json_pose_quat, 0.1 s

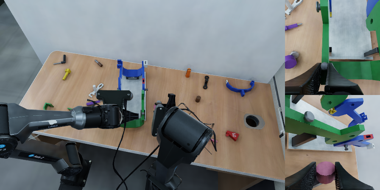R 272 -92 73, 62 61 -49, 64 -3 77, 29. L 196 51 95, 48 11 -87, 20 -98 -1, 11. Camera -178 -117 807, 56 11 -82, 20 -98 1
{"right": {"position": [0.272, -0.092, 0.073], "rotation": [0.076, 0.514, 0.694, 0.498], "gripper": 0.029}, "left": {"position": [0.196, 0.051, 0.095], "rotation": [0.032, -0.962, -0.098, -0.252], "gripper": 0.011}}

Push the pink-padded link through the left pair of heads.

{"right": {"position": [0.272, -0.091, 0.073], "gripper": 0.000}, "left": {"position": [0.197, 0.049, 0.094], "rotation": [0.028, -0.962, -0.096, -0.253], "gripper": 0.000}}
